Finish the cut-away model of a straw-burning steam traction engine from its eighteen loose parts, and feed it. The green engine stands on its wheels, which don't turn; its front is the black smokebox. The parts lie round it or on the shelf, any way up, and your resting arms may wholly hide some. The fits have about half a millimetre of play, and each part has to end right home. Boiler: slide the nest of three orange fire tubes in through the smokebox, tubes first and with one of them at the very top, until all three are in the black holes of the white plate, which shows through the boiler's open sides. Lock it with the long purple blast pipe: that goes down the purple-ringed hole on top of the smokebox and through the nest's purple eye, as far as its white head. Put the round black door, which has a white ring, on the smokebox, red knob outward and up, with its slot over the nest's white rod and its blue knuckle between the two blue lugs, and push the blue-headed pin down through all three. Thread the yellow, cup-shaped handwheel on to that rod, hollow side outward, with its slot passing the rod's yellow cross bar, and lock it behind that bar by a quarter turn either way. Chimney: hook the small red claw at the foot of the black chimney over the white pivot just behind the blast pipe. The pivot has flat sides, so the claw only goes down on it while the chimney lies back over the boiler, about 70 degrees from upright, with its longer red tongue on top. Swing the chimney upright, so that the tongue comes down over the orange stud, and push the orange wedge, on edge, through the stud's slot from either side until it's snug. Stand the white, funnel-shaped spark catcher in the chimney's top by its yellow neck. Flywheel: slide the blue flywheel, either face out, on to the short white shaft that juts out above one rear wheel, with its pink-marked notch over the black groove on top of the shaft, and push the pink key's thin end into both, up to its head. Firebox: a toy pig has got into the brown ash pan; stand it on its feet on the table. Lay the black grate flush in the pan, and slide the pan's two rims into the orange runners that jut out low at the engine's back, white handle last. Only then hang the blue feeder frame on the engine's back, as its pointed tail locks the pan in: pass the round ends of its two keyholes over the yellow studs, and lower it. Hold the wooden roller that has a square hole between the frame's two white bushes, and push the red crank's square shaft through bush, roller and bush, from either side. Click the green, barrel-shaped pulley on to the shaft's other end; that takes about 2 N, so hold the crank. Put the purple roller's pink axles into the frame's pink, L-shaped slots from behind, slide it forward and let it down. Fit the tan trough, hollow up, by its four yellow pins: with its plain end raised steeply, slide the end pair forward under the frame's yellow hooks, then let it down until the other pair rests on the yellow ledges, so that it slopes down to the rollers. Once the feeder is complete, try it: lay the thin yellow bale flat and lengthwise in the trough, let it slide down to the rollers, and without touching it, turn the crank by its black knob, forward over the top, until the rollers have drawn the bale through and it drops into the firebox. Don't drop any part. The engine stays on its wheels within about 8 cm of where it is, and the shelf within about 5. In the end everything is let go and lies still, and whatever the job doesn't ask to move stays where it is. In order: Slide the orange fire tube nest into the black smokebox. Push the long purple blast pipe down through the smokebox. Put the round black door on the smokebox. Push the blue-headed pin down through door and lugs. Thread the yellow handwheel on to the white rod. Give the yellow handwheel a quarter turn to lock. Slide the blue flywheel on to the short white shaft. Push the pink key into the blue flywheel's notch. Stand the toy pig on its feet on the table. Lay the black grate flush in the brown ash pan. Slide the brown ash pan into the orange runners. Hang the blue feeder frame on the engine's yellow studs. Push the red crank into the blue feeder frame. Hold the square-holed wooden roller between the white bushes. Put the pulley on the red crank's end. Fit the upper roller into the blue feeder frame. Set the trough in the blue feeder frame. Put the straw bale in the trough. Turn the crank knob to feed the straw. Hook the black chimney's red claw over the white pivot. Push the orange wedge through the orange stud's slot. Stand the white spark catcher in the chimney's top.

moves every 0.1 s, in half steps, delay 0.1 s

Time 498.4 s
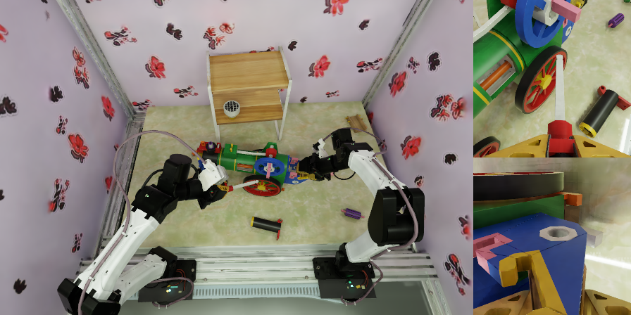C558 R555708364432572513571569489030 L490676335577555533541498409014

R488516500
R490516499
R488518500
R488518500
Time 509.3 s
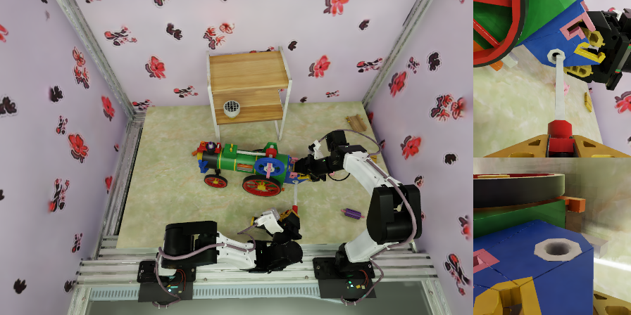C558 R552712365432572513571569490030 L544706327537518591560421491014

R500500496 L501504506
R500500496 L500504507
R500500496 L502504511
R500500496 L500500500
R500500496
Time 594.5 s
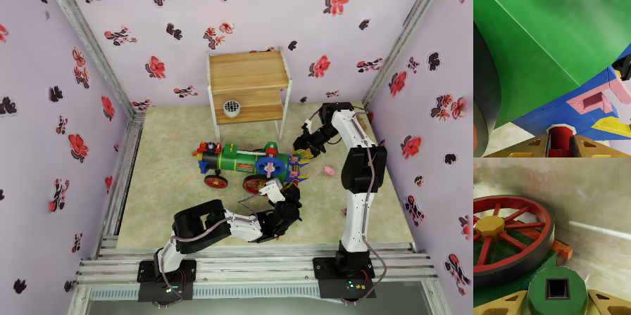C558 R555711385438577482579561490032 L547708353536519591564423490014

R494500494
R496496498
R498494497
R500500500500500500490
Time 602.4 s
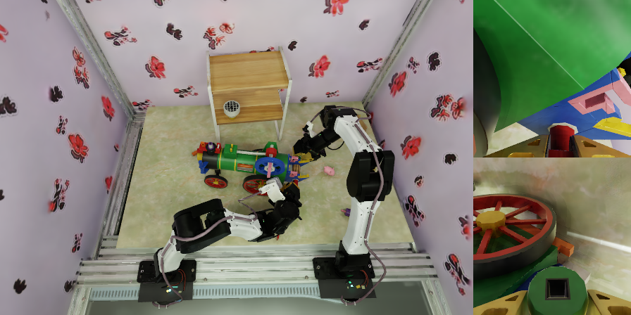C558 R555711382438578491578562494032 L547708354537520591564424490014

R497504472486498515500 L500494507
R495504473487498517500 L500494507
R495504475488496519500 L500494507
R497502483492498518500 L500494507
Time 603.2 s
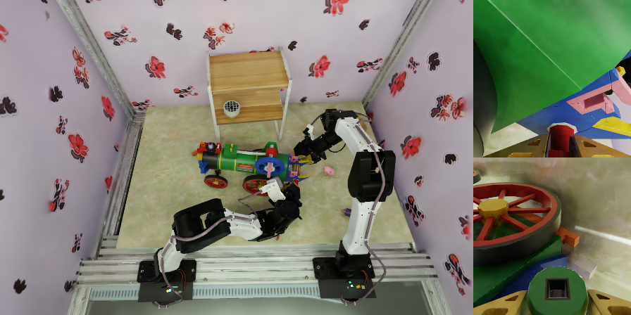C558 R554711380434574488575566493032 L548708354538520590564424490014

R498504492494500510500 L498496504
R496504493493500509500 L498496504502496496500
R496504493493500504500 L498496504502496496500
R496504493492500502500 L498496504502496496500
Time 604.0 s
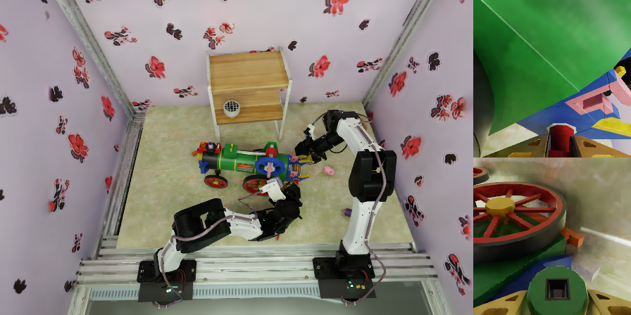C558 R554710380430571488571570494032 L548708354538520590565424490014

R499504494495500499500 L498496504
R500504493495500499500 L498496504
R501504495495500499500 L498496504
R500504496497500499500 L498496497
R499502498500500500500 L498496489500500500500
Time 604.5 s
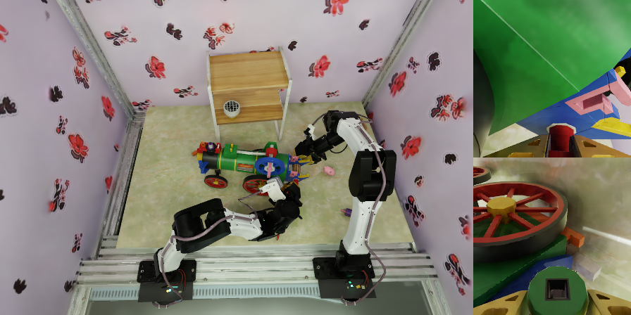C558 R554710380430570488571570493032 L548708354538520590565424490014

L498496489
L496498486
L496498481
L494498478
R500502500 L494498474
R501502502 L495498475
R500502504 L496498477
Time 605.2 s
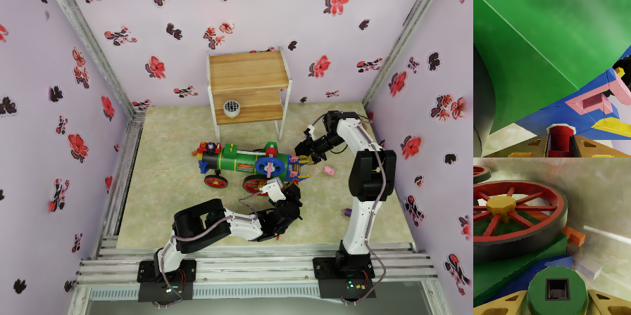C558 R554711379429570487571570493032 L547708354537520591565425490014

R501502506 L493498481
R501502506 L494498485
R501502506 L493498483
R501502506 L494498482
R501502506 L494498482
R501500506 L495498484
R501500506 L495498484
R501500506 L495498484
R501500506 L495498484
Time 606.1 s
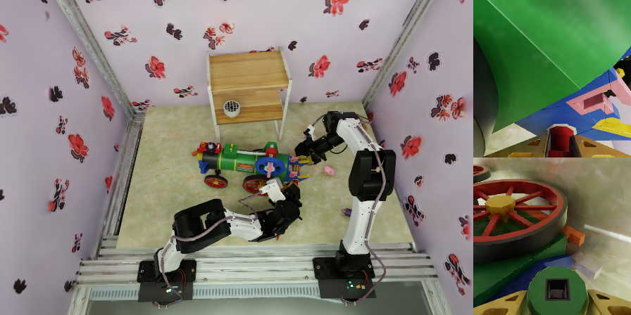C558 R554711379429569486570571492032 L547708354537520591565424490014

R501500506 L495498487
R501498509 L495498491
R502498511 L496498493
R502498511 L496498493
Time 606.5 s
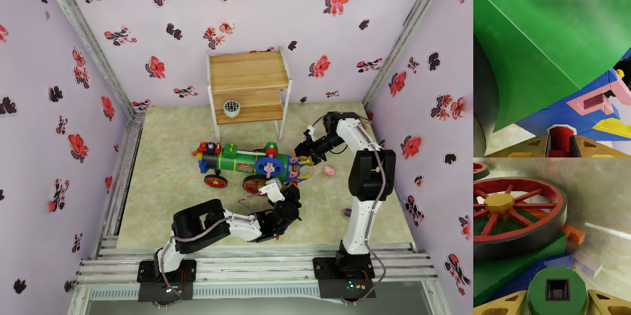C558 R554711378429569485571570491032 L547708354537520591564424490014

R502498511 L496498493
R502498511 L496498493
R502498511 L496498493
R502498511 L496498493
R501498509 L496498493
R501498509 L496498493
R501498509 L494498494
R501498509 L494498494
R501498509 L494498494
R501500509 L494498494
R501500509 L494498494
R501500509 L496498493
R500500507 L494498494
R500500507 L494498494
R497500499502500499514 L503500501500498500514
R495498491502498499513 L510500508
R502494483496498500508 L511500510500500500496
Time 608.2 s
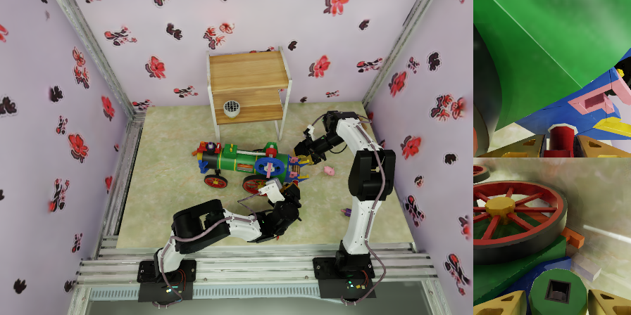C558 R554711381429570488571570494044 L547708353537520591565424490027

R510490469487500498500 L512498509499500498489
R520478463483498498500 L514498504499502498508
R527468456478498499500 L516498495501504497514
R544454472486498499500 L512498493499502498509
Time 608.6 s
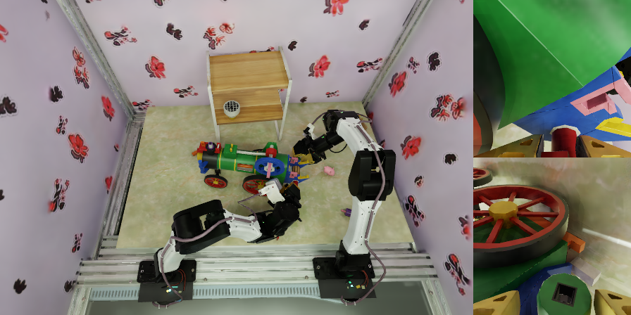C558 R555709381430570488571570495044 L547708353536520591565424490029

R559450486490500499500 L508498493
R553462487490500499500 L506498494
R533488474483498498500 L504496484500500500500
R515514459474496499500 L504496475
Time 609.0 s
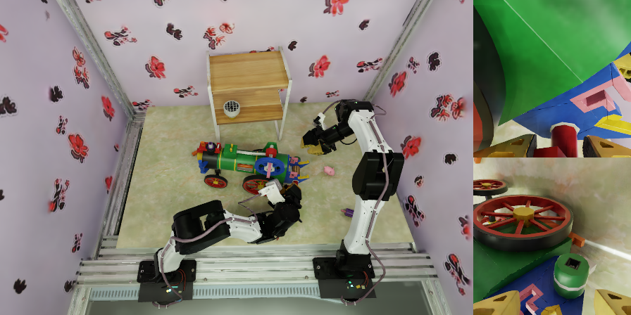C558 R562699385429570496571571499044 L546708352535520592565424491030

R505522458474494499500 L496496458499496503500
R505520462477496500500 L496490442499496503500
R505516465478496499500 L504482451
R505514465478498499500 L511474452500504496500
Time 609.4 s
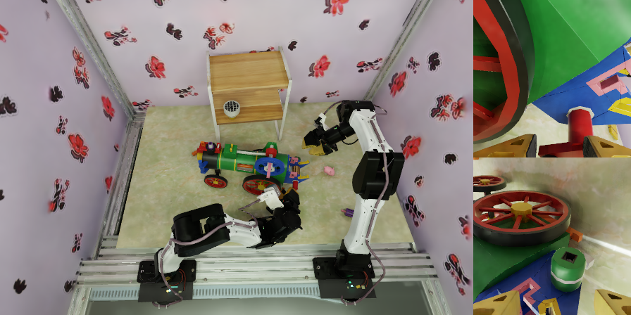C558 R562700384429570493570571498044 L544709346531521593568427494030

R505514469481498499500 L513476460500506493500
R504510475484498500500 L517478458499508494500
R504508479488500500500 L521480457499510494500
R504506486491500501500 L520478463498510492500
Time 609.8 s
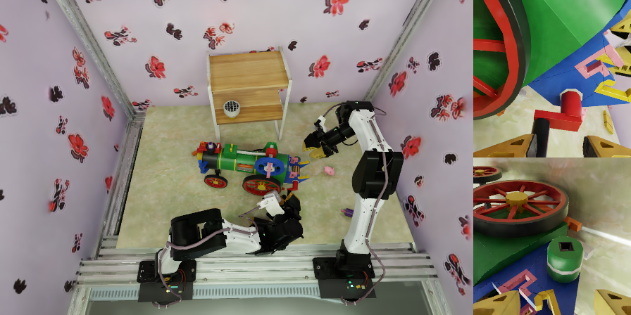C558 R562701381430570488571570495044 L544708341531520593568427493030

R501504490493502500500 L518480468498510492500
R500502493 L517482469499510494500
R500502496 L519482470499510494500
L520482467499510494500
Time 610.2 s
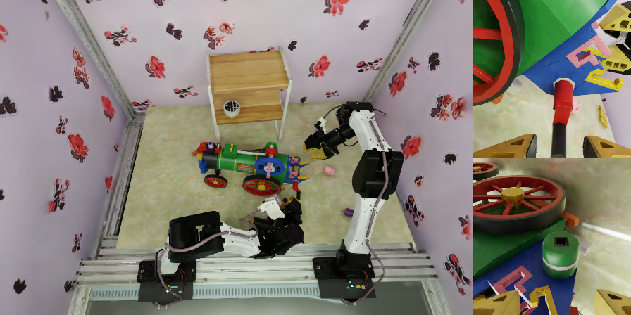C558 R563702380430570486571570493044 L544707338533520592567426492030

L520482472499508494500
L517482478499508494500
L516484484497508495500
L515484486497508495500
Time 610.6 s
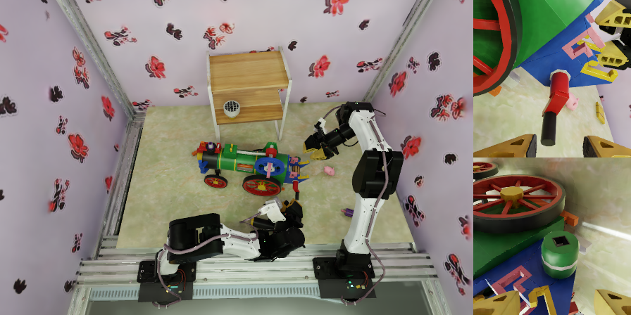C558 R563702380430570486571570493044 L545707337533519592566426492030

L516484488497508495500
L518486487499508494500
L518488487500508496500
L517490490498508497500
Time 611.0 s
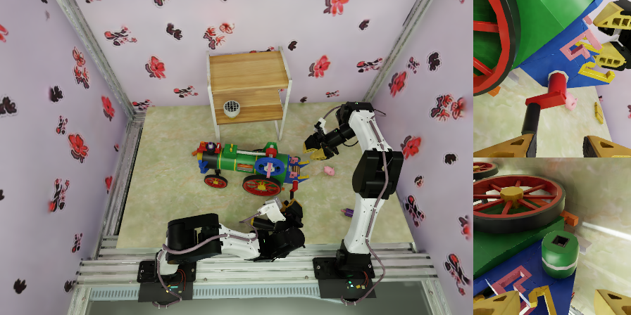C558 R563702380430570486571570493044 L545706336534520592566425492030

L515490494498506497500
L512490497
L509492499
L507494500
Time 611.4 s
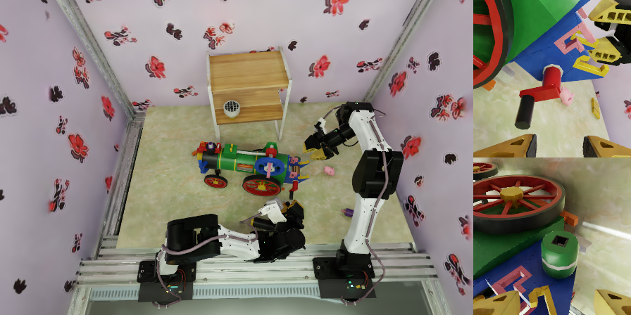C558 R563702380430570486571570492044 L546705335536520591565425491030

L504496500
L503498501
hold
hold
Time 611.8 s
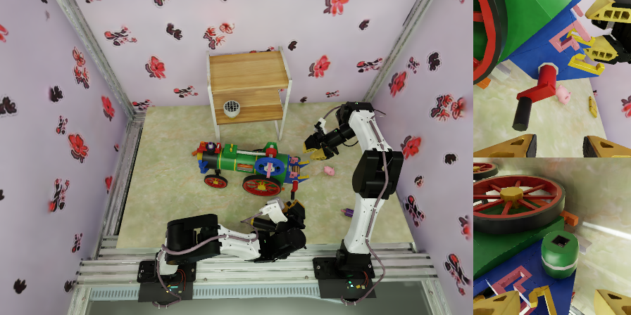C558 R563702380430570486571570492044 L547705335537520591564424490030

hold
hold
hold
hold
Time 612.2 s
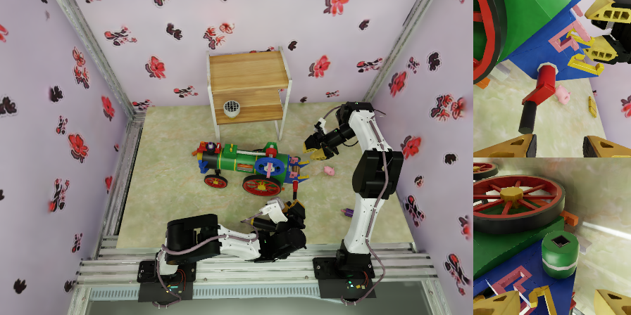C558 R563702380430570486571570492044 L547705335537520591564424491030

hold
hold
hold
hold
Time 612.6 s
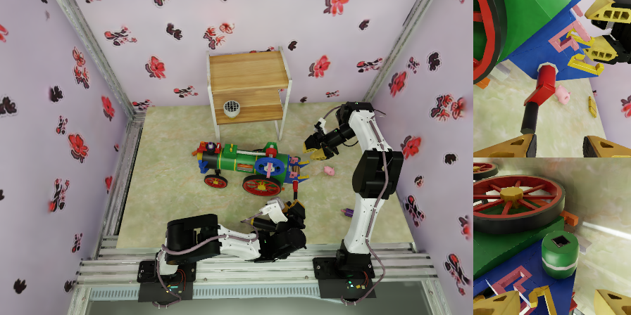C558 R563702380430570486571570492044 L547705335537520591564424491030

hold
hold
hold
hold
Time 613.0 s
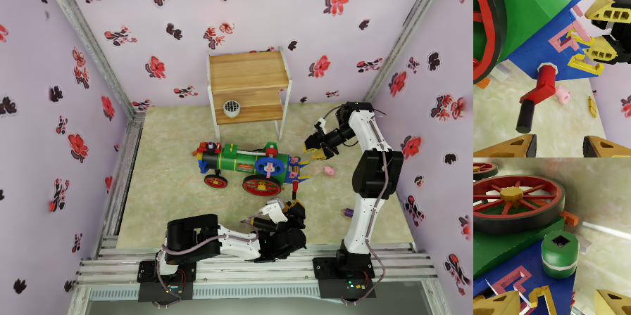C558 R563702380430570486571570492044 L547705335537520591564424491030

hold
hold
hold
hold
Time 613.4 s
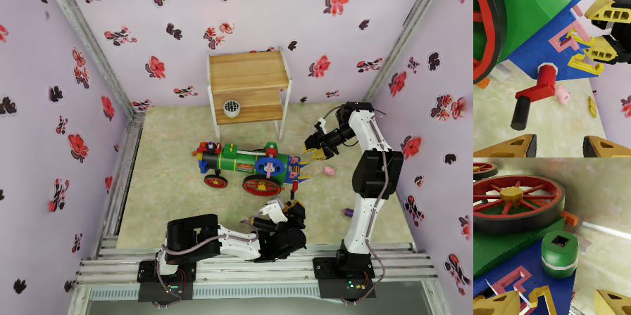C558 R563702380430570486571570492044 L547705335537520591564424491030

hold
hold
hold
hold
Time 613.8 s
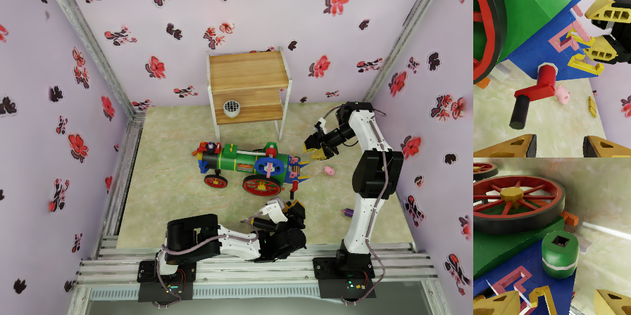C558 R563702380430570486571570492044 L547705335537520591564424491030

hold
hold
hold
hold
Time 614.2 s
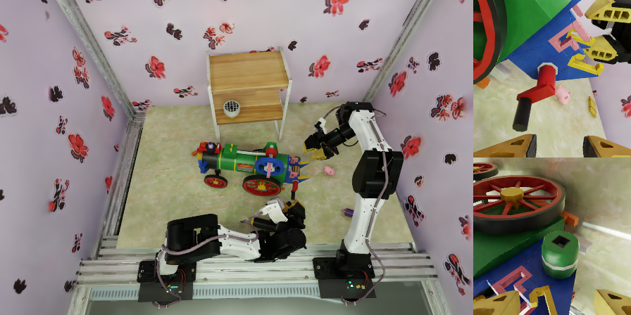C558 R563702380430570486571570492044 L547705335537520591564424491030

hold
hold
hold
hold
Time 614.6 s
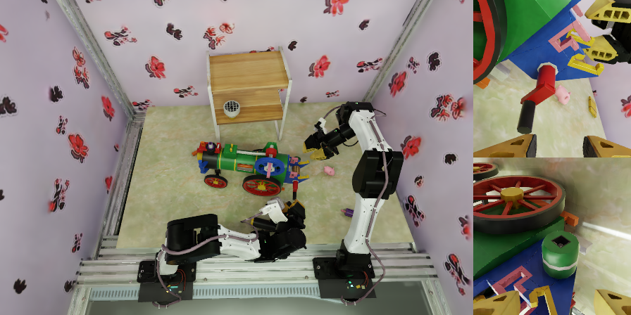C558 R563702380430570486571570492044 L547705335537520591564424491030

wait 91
R509500476499498494500
R518502455498498489500
R530504429493500483500
R544494416494502478500
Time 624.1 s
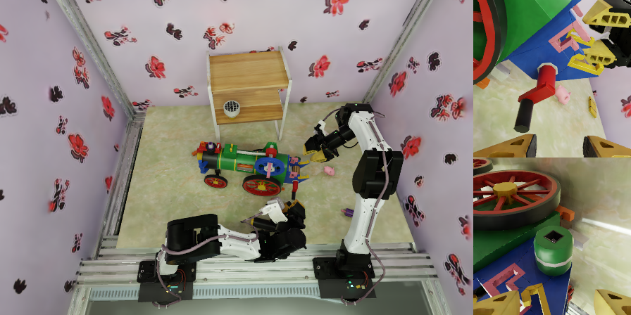C558 R564705375431570481572568488044 L547705335537520591564424491030

R551482417499502475500
R545486439503500477500
R555502435496502474540
R560512428490502471540
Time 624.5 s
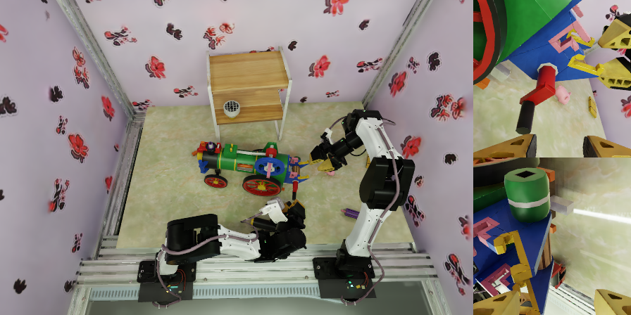C558 R569702366436575482577562486062 L547705335537520591564424491030

R562512417489502469531
R567506417490502467510
R569506416489504465506
R568510418487504466500
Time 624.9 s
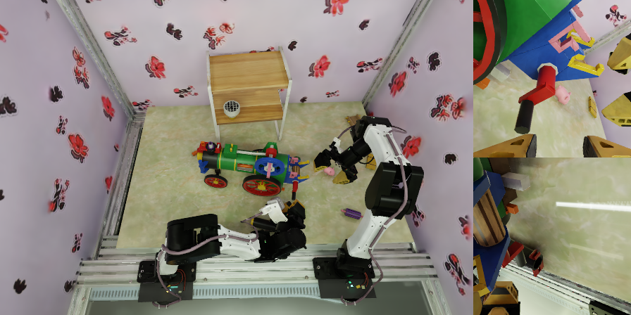C558 R579705356446581478584550480092 L547705335537520591564424491030

R572516418483506464500
R576518420482506462500
R570516429484506465500
R573520434483506464500
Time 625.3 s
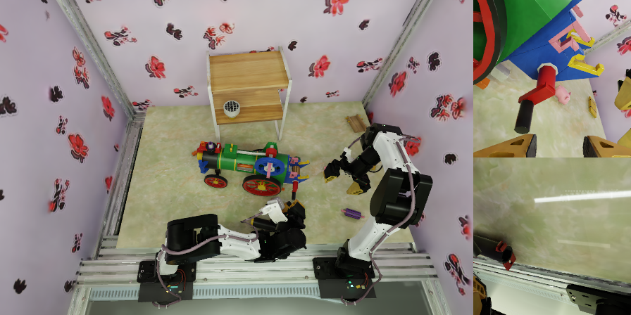C558 R589708346457586473589536472092 L547705335537520591564424491030

R578524435482506462500
R568522446486504464500
R570524457488506463500
R565524469490504464500
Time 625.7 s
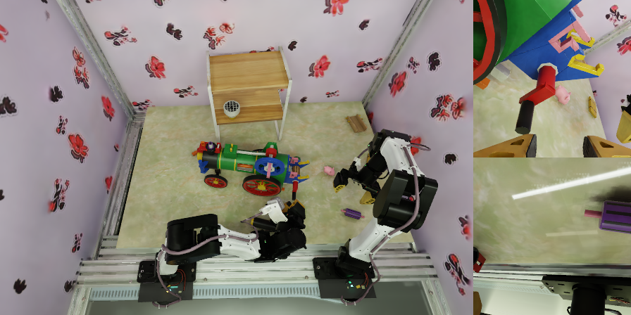C558 R598712339467588466592521466092 L547705335537520591564424491030

R565526476493506465500
R555526484495504468500
R547530500498504473500
R538532513499502479500
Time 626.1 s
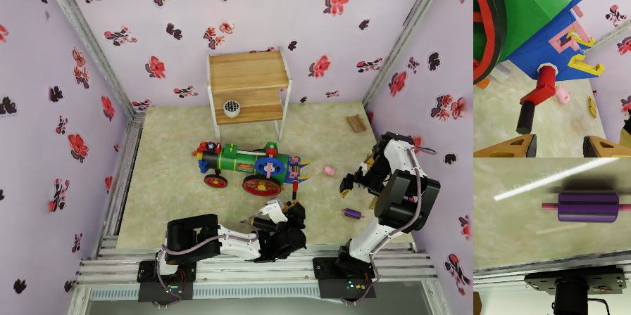C558 R604713336475588461592510463092 L547705335537520591564424491030

R534536522501502481500
R534536526502502483500
R533530532506502483500
R534528538510502482500
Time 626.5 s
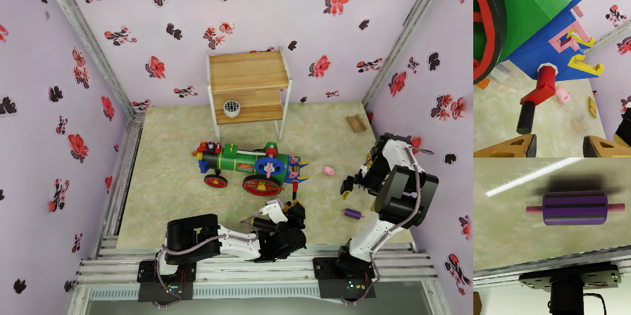C558 R605716335475586455592506461092 L547705335537520591564424491030

R534526538510502482500
R533526536511502484500
R531524533511502484500
R529522529514500485500
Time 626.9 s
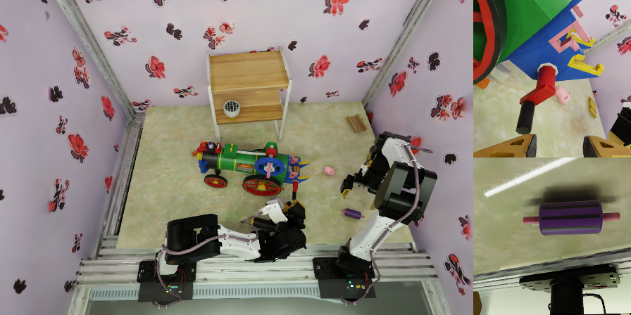C558 R606717337475585454591504459092 L547705335537520591564424491030

R528520528514500485500
R528520528514500485500
R528518528514500485500
R528518528514498485500
R526518529515498486500
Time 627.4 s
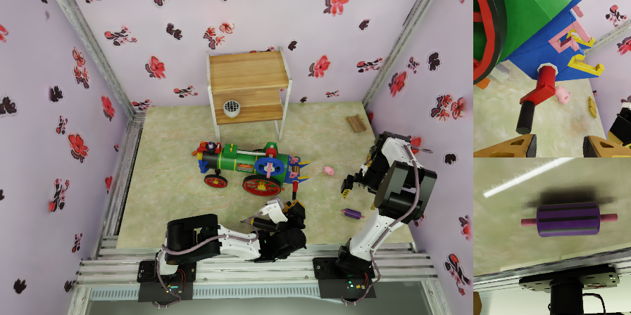C558 R607717337477585453591502459092 L547705335537520591564424491030

R520520530516500488500
R517520529516500491500
R512516528517500493500
R509512523513500495500
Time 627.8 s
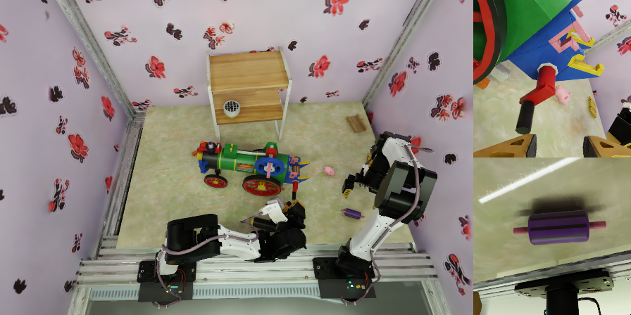C558 R609718338480587456591500460092 L547705335537520591564424491030

R505508516510500497500
R502504508
hold
hold
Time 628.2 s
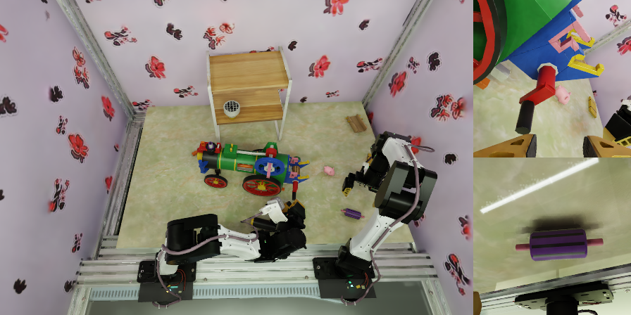C558 R609720341482589459591500460092 L547705335537520591564424491030

R498498497
R498498497
R498498497
R498498497
R498498497
R498498497
R498498497
R498498497
R498498497
R498498497
R498520497508492498500
R499540498515486494500
R496552489515484494500
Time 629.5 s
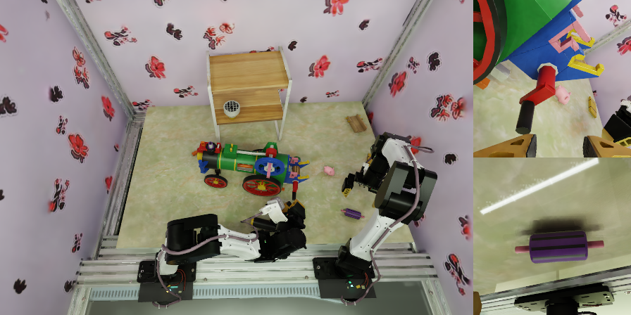C558 R609722339482589459592500460092 L547705335537520591564424491030

R497550490513484495500
R497544490510486497500
R498534497510488497500
R501520506510488497500
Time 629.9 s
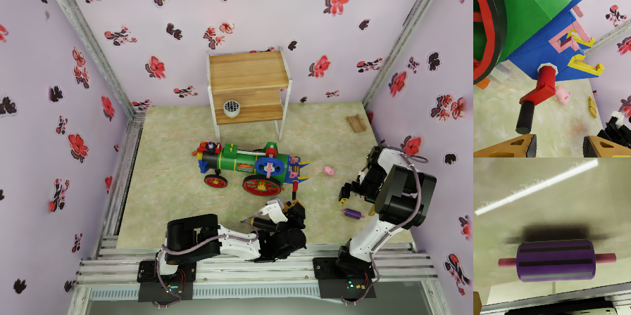C558 R607729334483590460593500463092 L547705335537520591564424491030

R503510512510490497500
R504504514507490496500
R503504512505492497500
R502502511505492497500
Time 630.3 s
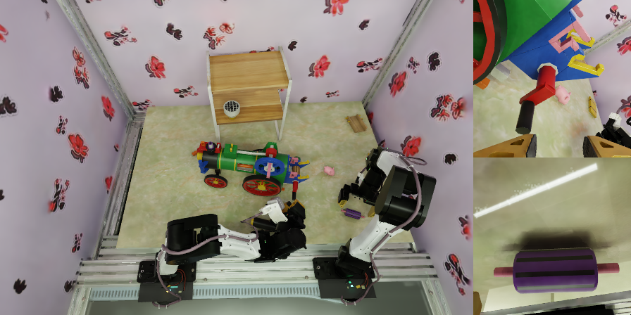C558 R608730334484591461593500463092 L547705335537520591564424491030

R502502511503492498500
R499510505503492498500
R498516501502494499500
R497522495
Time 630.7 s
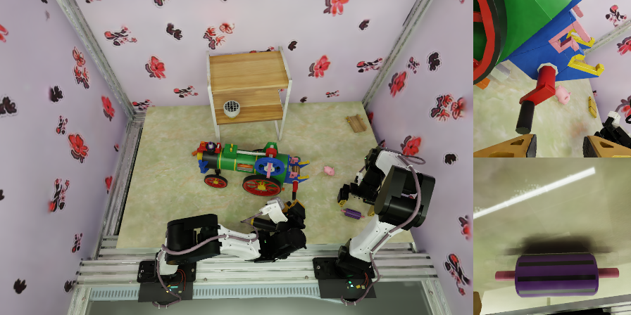C558 R607731335486592462594500466092 L547705335537520591564424491030

R500516496
R500516496
R501516497
R500520493
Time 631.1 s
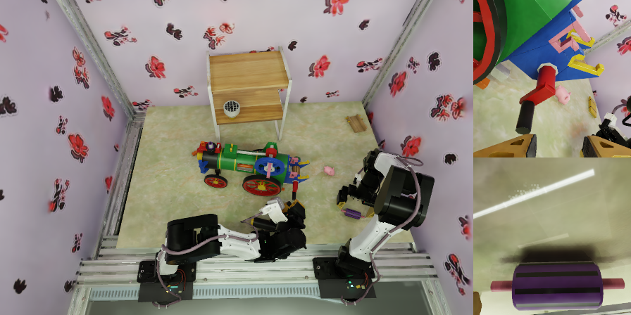C558 R607733334487592463594500467092 L547705335537520591564424491030

R499520491500502500500
R501516495
R501510497
R501506502
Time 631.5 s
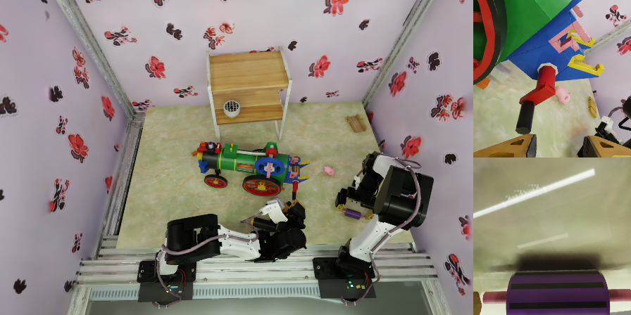C558 R607735333487592463594500467092 L547705335537520591564424491030

R500506500
R501504497
R501504497
R500504496
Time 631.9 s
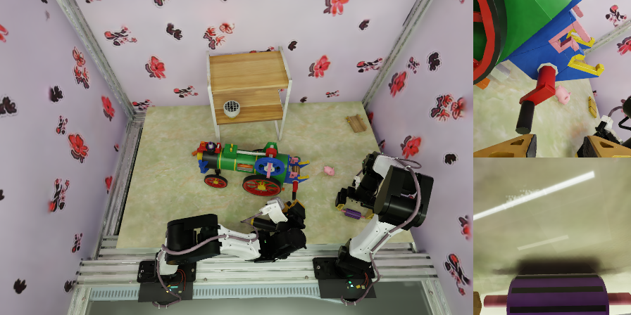C558 R607735333487592463594500467092 L547705335537520591564424491030

R498504497
hold
hold
hold
R500502500498500501460
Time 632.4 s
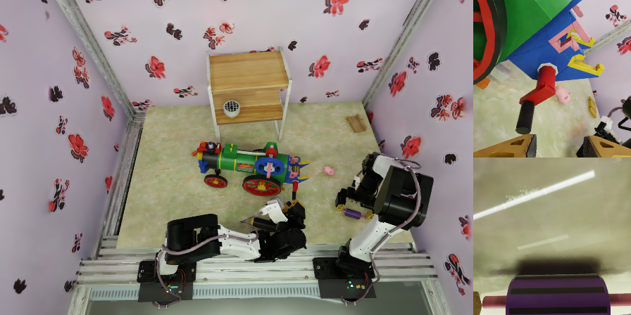C558 R607735333487592463594500467092 L547705335537520591564424491030

R500502500498500501460
R500502500498500501460
R500502500498500501460
R500502500498500501460
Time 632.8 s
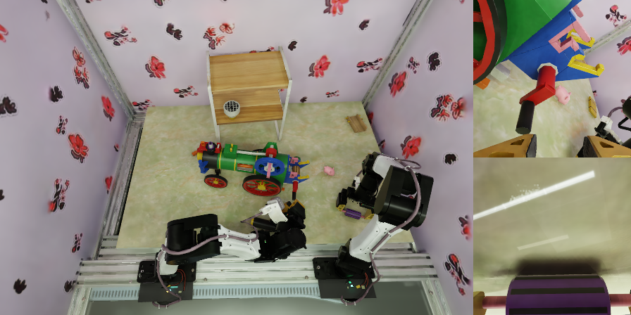C558 R607735333487592463594500467086 L547705335537520591564424491030

R500500500
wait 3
R487472489493506504490
R472442477487510510490
R450412497493524509490
R433386521504538502490
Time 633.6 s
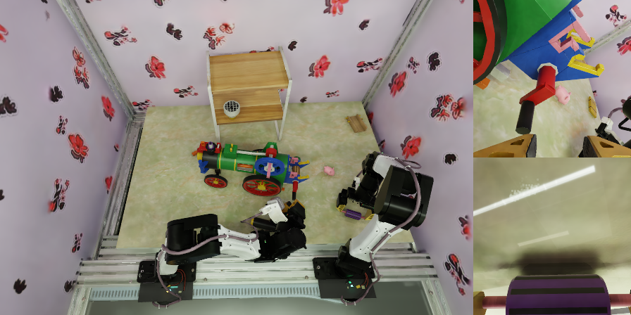C558 R606732332485590459593500464086 L547705335537520591564424491030

R412374540512548500490
R397372542514556501490
R393378535512560505490
R391386532510564508490
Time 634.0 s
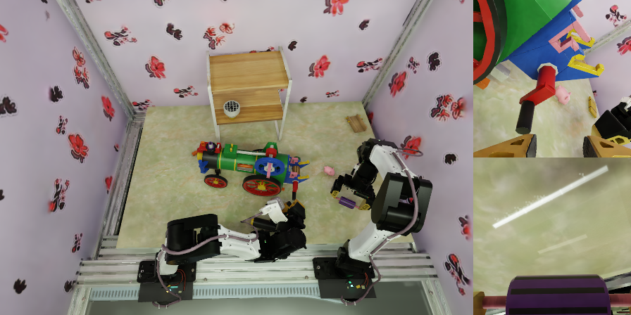C558 R594717341481594470585501448086 L547705335537520591564424491030

R394388532507564512490
R396390533508564514490
R400394536507564517490
R405398535508564518490
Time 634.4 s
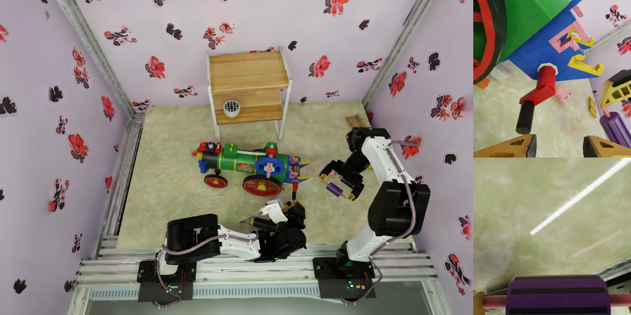C558 R581706348473594480569505428086 L547705335537520591564424491030

R410404537509562523490
R415408536508560525490
R423414534506558529490
R426416536507556531490
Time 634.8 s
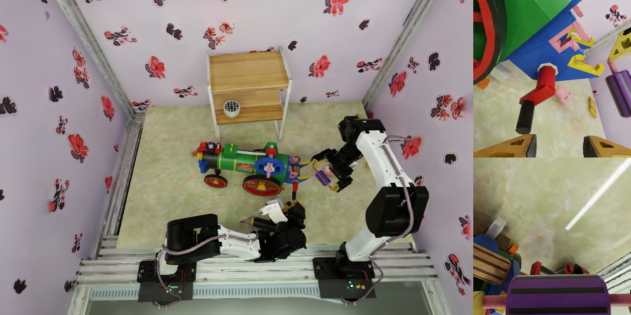C558 R570697354464593489547509412086 L547705335537520591564424491030

R432426538507554535490
R435430543508552537490
R443436545507550540490
R450438546508548542490
